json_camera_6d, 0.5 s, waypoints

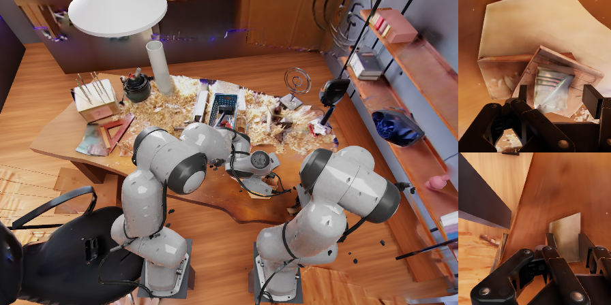R 318 283 1207, -43 50 75, -8 -85 52, 32. L 151 112 1240, 11 25 96, -95 -27 18, 68. Camera 1188, 3 -52 -86
{"right": {"position": [0.318, 0.283, 1.207], "rotation": [-0.898, -0.165, -0.407, -0.079, -0.851, 0.519], "gripper": 0.032}, "left": {"position": [0.151, 0.112, 1.240], "rotation": [-0.303, 0.930, -0.208, -0.947, -0.268, 0.179], "gripper": 0.068}}

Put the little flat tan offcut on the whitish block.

{"right": {"position": [0.316, 0.239, 1.161], "rotation": [-0.897, -0.109, -0.428, -0.140, -0.849, 0.510], "gripper": 0.000}, "left": {"position": [-0.023, 0.117, 1.214], "rotation": [-0.061, 0.933, -0.354, -0.998, -0.059, 0.016], "gripper": 0.061}}
